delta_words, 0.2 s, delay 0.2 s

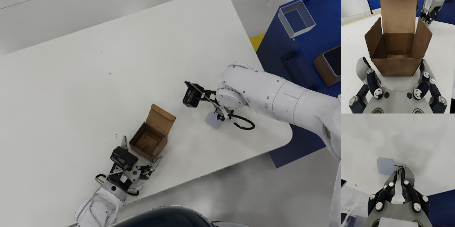R 162 1114 319, 0 100 -1, 37 1 93, 11. L -73 1085 204, 54 17 83, 84 0 -54, 115. Camera 1126, 0 96 27, 100 0 0

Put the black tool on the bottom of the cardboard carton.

R down 1 away 1 tipaway 0 close 11 L tipaway 0 close 27
